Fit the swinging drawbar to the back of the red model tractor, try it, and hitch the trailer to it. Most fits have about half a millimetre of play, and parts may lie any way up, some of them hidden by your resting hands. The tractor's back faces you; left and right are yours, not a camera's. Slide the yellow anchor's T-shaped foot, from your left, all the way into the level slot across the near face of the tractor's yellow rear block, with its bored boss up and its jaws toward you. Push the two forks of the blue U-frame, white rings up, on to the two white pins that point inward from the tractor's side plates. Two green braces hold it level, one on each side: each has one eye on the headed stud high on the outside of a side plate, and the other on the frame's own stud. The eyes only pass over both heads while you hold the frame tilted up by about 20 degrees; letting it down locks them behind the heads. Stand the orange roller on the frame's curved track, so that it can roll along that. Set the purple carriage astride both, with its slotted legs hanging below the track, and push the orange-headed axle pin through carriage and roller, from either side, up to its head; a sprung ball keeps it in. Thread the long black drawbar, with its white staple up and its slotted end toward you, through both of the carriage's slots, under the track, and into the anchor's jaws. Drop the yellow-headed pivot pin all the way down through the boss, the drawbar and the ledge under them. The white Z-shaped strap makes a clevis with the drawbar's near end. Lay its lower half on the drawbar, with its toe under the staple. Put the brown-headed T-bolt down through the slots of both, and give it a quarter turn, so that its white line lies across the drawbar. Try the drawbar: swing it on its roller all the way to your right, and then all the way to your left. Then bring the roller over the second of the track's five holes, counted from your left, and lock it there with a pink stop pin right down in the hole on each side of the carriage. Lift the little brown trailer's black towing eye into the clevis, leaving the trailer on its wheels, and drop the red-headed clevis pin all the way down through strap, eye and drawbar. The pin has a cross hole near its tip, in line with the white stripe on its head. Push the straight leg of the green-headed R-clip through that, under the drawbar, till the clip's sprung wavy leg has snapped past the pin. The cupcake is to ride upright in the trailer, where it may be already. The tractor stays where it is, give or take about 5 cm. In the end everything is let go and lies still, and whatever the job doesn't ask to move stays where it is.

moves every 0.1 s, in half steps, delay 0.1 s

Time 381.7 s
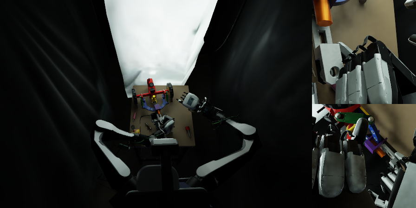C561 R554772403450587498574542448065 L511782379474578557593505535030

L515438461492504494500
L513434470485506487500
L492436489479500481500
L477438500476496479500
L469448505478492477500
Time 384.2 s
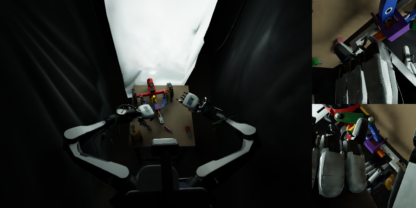C561 R554772403450587498574542448065 L491778371539583461575496566030

L497516497492502500500
L497516497492502500500
L497518500493502499500
L499512499
L500506497
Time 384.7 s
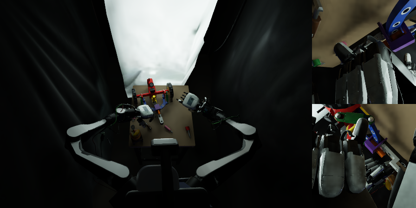C561 R554772403450587498574542448065 L490781371541579455574500567030

L503502497
L503502497
hold
hold
hold
hold
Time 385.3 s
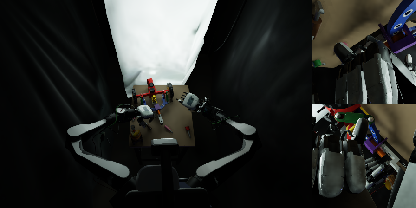C561 R554772403450587498574542448065 L490781371541579455575499566030

L501518499500500503500
L501532499501498504500
L501536499
L500526497
L500520500
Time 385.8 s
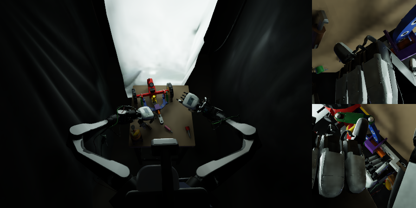C561 R554772403450587498574542448065 L491786370539581456575500566030

L501518499
L501520499
L501518499
L500512500
L500512500
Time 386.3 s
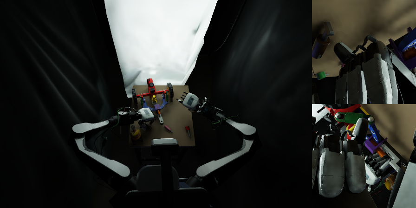C561 R554772403450587498574542448065 L491790370539581456575500566030

L500514500
L499512499
L500506500499500499491
L499502501500500500491
L499502501500500500490
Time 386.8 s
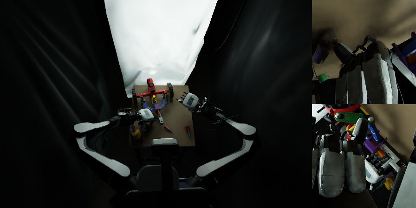C561 R554772403450587498574542448065 L491792370539580455575500566023

L499502501500500500494
L499502501500500500481
L499500501500500500483
L500500500500500500490
L500500500500500500490
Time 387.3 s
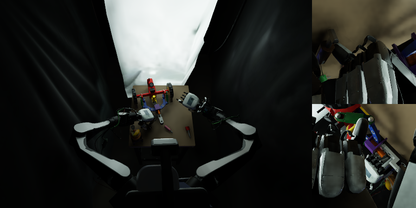C561 R553772403450587499575542449065 L491792370539580455575501566014

L500500500500500500490
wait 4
R487490490511490500496 L500472503
R476480481521480502500 L499442504500498500490
R463476474524474504493 L506436514497490494490
R456478473524472504495 L504446524493482490490
R461476477525474506491 L510464524485478487490
R463474480525476509492 L520470520479478484490
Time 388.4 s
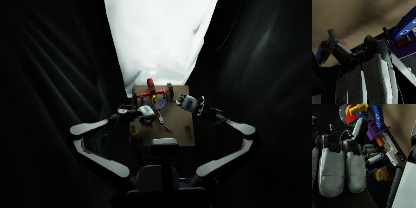C561 R545765399447584507581553476059 L494781371550571451567503574014

R463476480525478509489 L524472521478478483490
R462476478527478510492 L521474521480478483490
R461476477525476512489 L524476519480478483490
R461478477525476514492 L522474517478478483490
R462476478527478516489 L522474517475480483490
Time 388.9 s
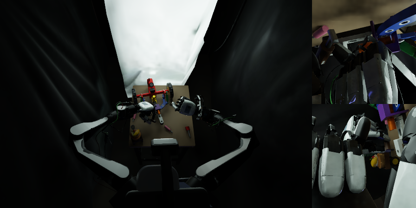C561 R537759395438577515578562503045 L498775374568554450554510584014

R461478477525480514493 L521474519478480483490
R458476477525480517490 L521476519479480484490
R458474480525480520493 L522476517476480481490
R470486487515488513495 L522476517476482481490
R485500493504494504500 L522476517475482483490
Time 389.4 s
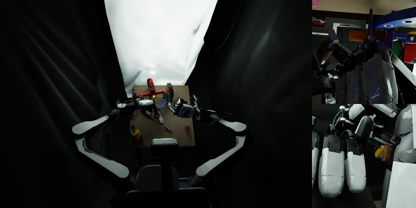C561 R529753390426564520567569527034 L504768378584528454540523589014

R496502499 L521478516479484484490
L518480516483486486490
L514484511485488487490
L508492506492494494490
L507492504493496496490
